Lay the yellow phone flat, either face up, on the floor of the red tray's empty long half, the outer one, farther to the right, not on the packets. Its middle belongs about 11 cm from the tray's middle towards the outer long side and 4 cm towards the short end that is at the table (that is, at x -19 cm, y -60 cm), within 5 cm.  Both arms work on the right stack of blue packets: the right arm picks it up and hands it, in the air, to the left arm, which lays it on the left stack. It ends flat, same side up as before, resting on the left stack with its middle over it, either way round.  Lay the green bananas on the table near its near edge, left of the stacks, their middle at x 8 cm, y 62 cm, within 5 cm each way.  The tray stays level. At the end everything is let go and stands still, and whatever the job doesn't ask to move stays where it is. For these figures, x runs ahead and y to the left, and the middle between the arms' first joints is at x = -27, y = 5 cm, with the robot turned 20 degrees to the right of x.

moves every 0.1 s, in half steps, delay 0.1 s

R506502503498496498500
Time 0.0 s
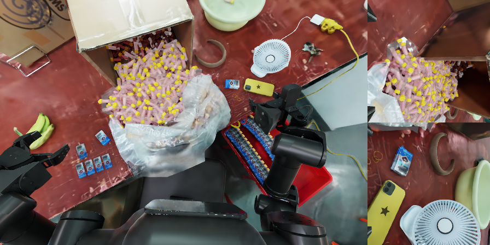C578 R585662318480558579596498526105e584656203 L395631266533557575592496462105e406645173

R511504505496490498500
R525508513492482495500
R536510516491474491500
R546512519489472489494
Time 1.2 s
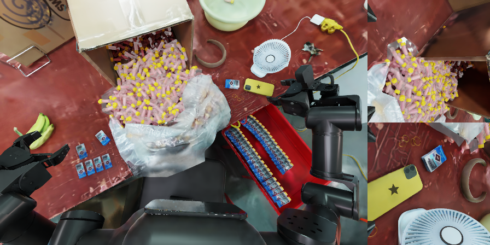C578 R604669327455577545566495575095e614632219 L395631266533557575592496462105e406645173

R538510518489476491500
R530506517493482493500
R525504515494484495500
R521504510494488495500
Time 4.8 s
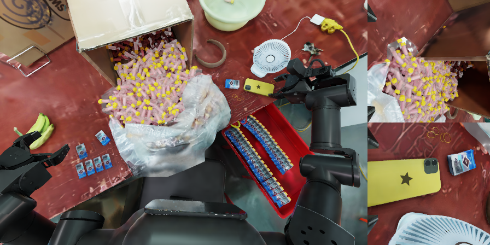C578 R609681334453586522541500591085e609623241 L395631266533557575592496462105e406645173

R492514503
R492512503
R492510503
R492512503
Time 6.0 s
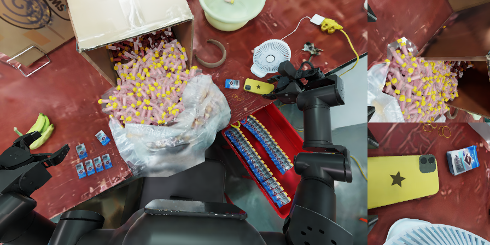C578 R604687336453586521541500591085e605625243 L395631266533557575592496462105e406645173

hold
hold
R502500500500502500471
R502500500500502500471
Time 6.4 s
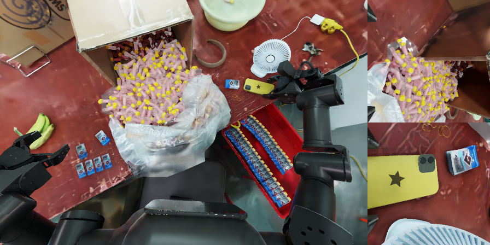C578 R604687336453586521541500591081e605625244 L395631266533557575592496462105e406645173

R502500500500500500479
R502502500500500500485
R500502500500500500485
R500502498500500500485
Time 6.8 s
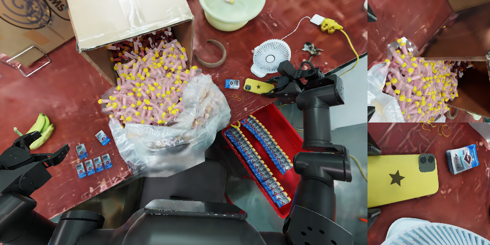C578 R604687336453586522542500591071e605625243 L395631266533557575592496462105e406645173

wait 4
R505492492500502500490
R509484487500504500490
R519470476500508500490
R524460468500510500490
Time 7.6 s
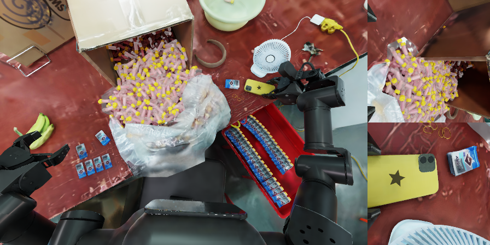C578 R605686334454586522543500590071e607625240 L395631266533557575592496462105e406645173

R523466470500508500490
R517476478
R507486489
R504492496
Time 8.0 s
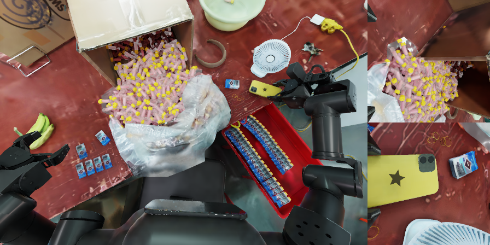C578 R609681329455586524547500588071e612626233 L395631266533557575592496462105e406645173

R502494500
R502494502
R502494502
R502494502
R502494502
R502494502
R502494502
R502494502
R500494502
R500496502
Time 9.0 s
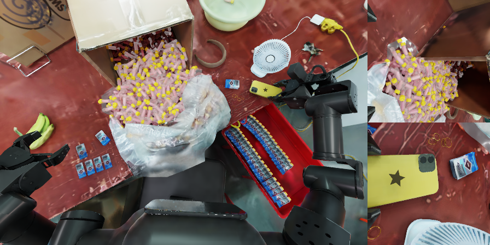C578 R609680329455586524548500588071e613626233 L395631266533557575592496462105e406645173

hold
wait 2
R509500487500504500490
R517500474500508500490
R533502455500510500490
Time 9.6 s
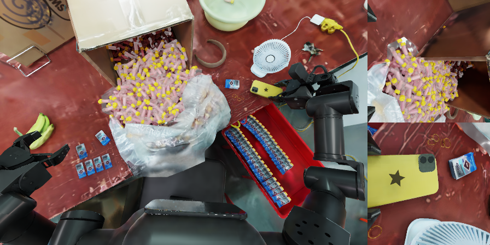C578 R610679327455586525549500587071e614626231 L395631266533557575592496462105e406645173

R539504442500512500490
R541506442500512498490
R539508440498512498490
R539506436498512500490
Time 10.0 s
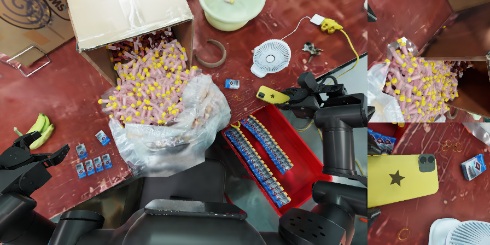C578 R617679318457585529556500583071e619626219 L395631266533557575592496462105e406645173

R544506432498514500490
R546506433498514498490
R546506433498514498490
R543504434500514500490
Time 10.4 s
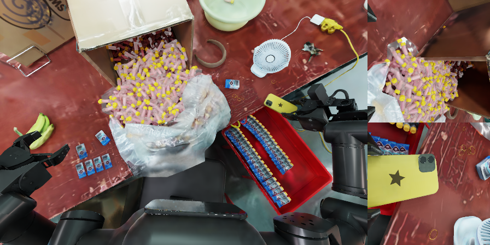C578 R625679306460585533563500577071e622625206 L395631266533557575592496462105e406645173

R543512434500514500490
R541522434498514500490
R537526440498514500490
R534536447498514500490
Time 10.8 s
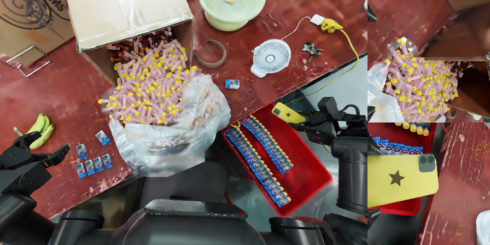C578 R634681294463585537570500571071e622625195 L395631266533557575592496462105e406645173

R532546451500514500490
R530552451500514500490
R529556453498514500490
R529558455498514500490
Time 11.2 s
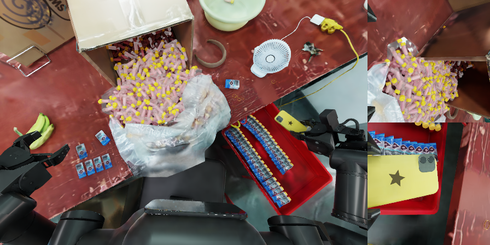C578 R640690285467585540577500564071e619628188 L395631266533557575592496462105e406645173

R527558455500514500490
R527560453500514500490
R529560453498514500490
R527556457498514500490
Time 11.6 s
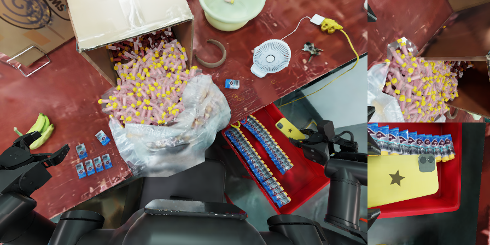C578 R645701277471585543582499557071e616631184 L395631266533557575592496462105e406645173

R517536472498508500490
R510532479500504500490
R510534481500504500490
R508538479
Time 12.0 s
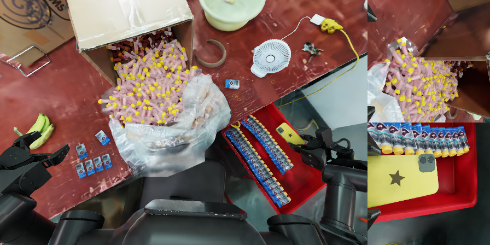C578 R649708271474586544585499552071e614633182 L395631266533557575592496462105e406645173

R508532485500504500490
R505526490
R503522490
R501514492
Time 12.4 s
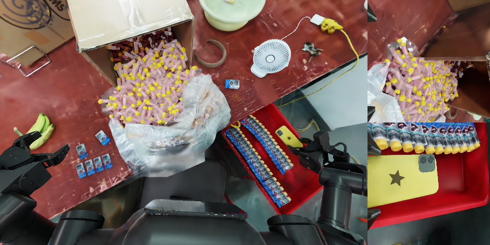C578 R651713268474586545587499550071e613634183 L395631266533557575592496462105e406645173

R501512494
R500516496
R501518494
R501518494
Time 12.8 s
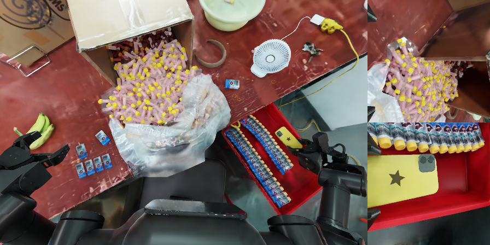C578 R652715267474586545587499550071e613635184 L395631266533557575592496462105e406645173

R500514496
R498508498
R496504500
R496504500
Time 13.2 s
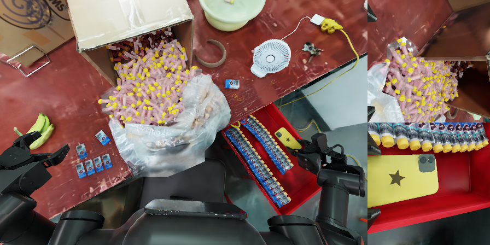C578 R652717267474586545587500550071e613635184 L395631266533557575592496462105e406645173

R498504500
R498504500
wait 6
R498506498
R498512498
R498512500
R500512500
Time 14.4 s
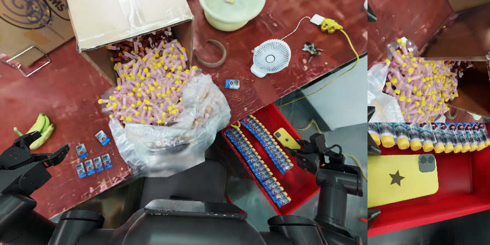C578 R651719267475586545587499550071e612636185 L395631266533557575592496462105e406645173

R500512502
R500512500
R498512500
R500512500
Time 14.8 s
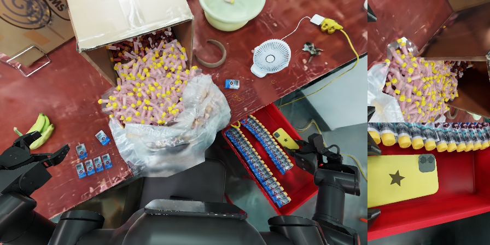C578 R651721267475586545586499550071e612636186 L395631266533557575592496462105e406645173

R500510500
R500510500
R500514502
R500512500
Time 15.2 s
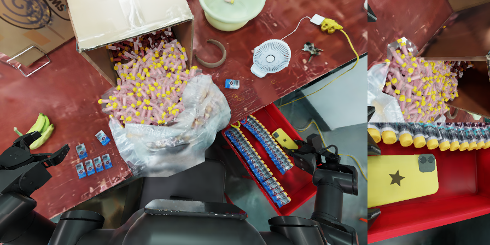C578 R651723267475586545586499550071e612637188 L395631266533557575592496462105e406645173

R500512500
R500512502
R498512502
R498512502
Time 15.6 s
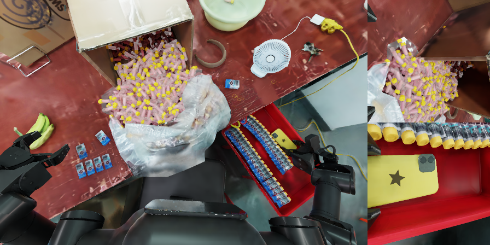C578 R651726267475586545587499550071e611638190 L395631266533557575592496462105e406645173

R500512500
R500512500
R500512500
R500512502
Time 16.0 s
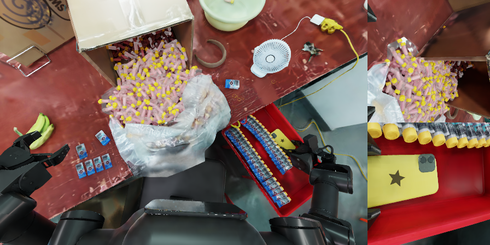C578 R651728267475586545586499550071e611638192 L395631266533557575592496462105e406645173

R500510500
R500512502
R500514500
R500512500
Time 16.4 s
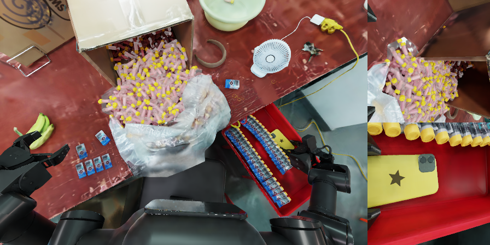C578 R651731267475586545586499550071e611639194 L395631266533557575592496462105e406645173

R500510502
R500512502
R500510502
R500500500
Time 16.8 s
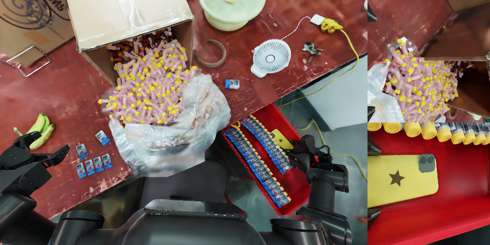C578 R651732268474585546586499550071e611639196 L395631266533557575592496462105e406645173

R500500500500500500490
hold
hold
hold
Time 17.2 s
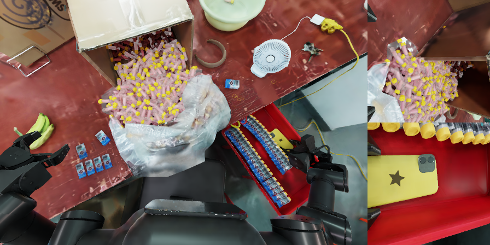C578 R651732268474585546586499550071e611639197 L395631266533557575592496462105e406645173

hold
R500502498500500500514
R500502498500500500508
R500500498500500500506
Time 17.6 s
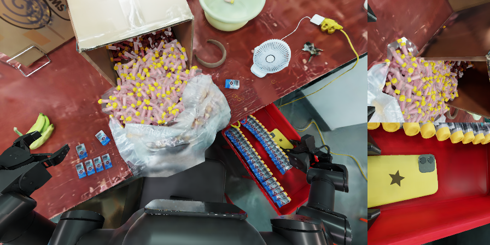C578 R652732268474585546586499550075e611639197 L395631266533557575592496462105e406645173

hold
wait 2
R500486500
R500470500
R500438500
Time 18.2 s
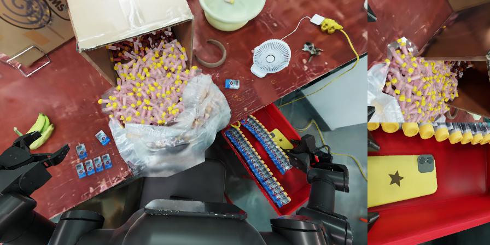C578 R651731268474585546586499550079e611639194 L395631266533557575592496462105e406645173

R498412498
R487400509500506498500
R476402515500512498500
R454410531502520500500
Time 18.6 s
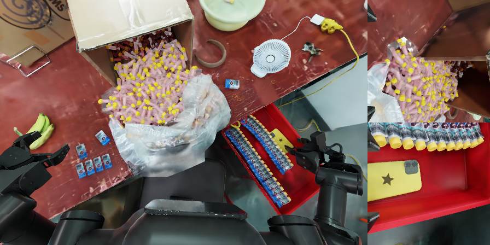C578 R650714270476585547588499547078e611636183 L395631266533557575592496462105e406645173

R443416540502526500500
R434418547502528500500
R434416549504528500500
R434414553504526500506
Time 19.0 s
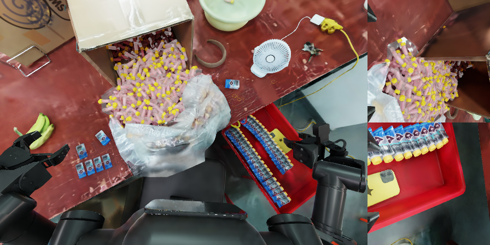C578 R639699276486585550596500528078e607638178 L395631266533557575592496462105e406645173

R436412555504528500505
R436416555506526501505
R436420555506524501500
R453440543504516500500
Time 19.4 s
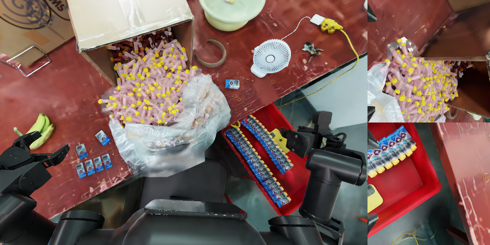C578 R628683285497585552600500507084e604644185 L395631266533557575592496462105e406645173

R466456532504510500500
R484480514
R491494505
R496498502
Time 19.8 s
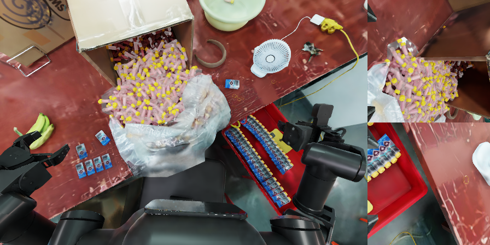C578 R622677290500583555600500501084e601647192 L395631266533557575592496462105e406645173

R496498502
R496498502
hold
R494500501
hold
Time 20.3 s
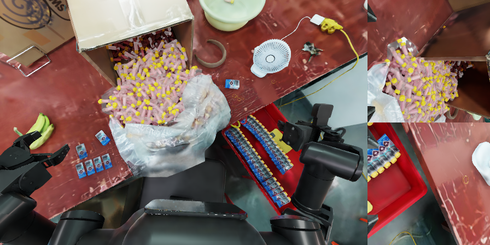C578 R622677290500583555600499501084e601647192 L395631266533557575592496462105e406645173

hold
R498500502500500500500e500500502
R493504509e500500504
R486506519502496500500e499502510
R479510528e500502514
R472512537502494498500e500502520
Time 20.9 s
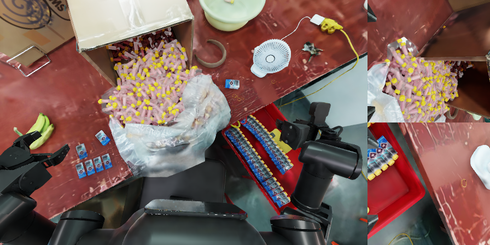C578 R620678293499583556600500503084e600647193 L395631266533557575592496462105e406645173

R465512546504492498500e499502524
R458510554506492499500e499502528
R451508559506492501500e498502532
R445506562508492501500e500500536
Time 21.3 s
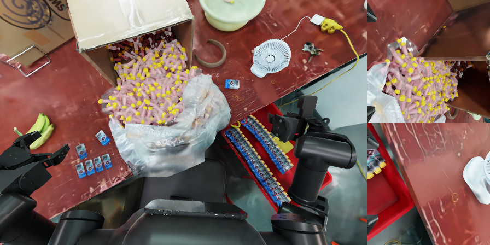C578 R612680302497581558600499507084e600648198 L395631266533557575592496462105e406645173

R438504566508492499500e500500536
R434502565508494501500e500498540
R428496567510496501500e499498542
R428492565510498501500e497496542
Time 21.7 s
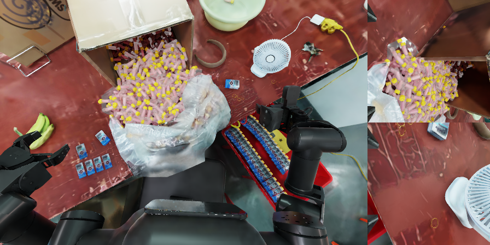C578 R599681315494578563599499511084e599648206 L395631266533557575592496462105e406645173

R427490560508498503500e497494544
R429488557506500503500e499492546
R432486551506502503500e499490544
R435484545504504504500e497490542
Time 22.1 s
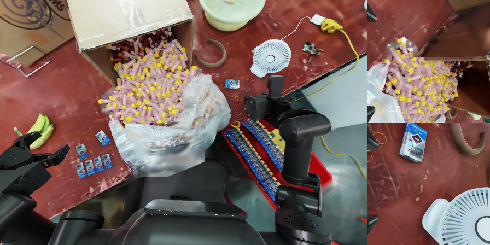C578 R584679326492574567599500511084e599647214 L395631266533557575592496462105e406645173

R442486538502506504500e497490542
R448484533500508502500e497488542
R453488525498510502500e498486540
R460488520496510502500e500486538
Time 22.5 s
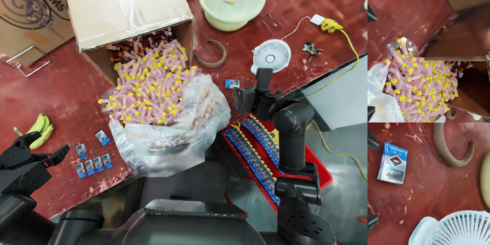C578 R572676333494573568600503506084e598645222 L395631266533557575592496462105e406645173

R468492513492510501500e500484536
R475492507490510499500e498484534
R481492504490512499500e498486532
R484494502490510499500e499486528
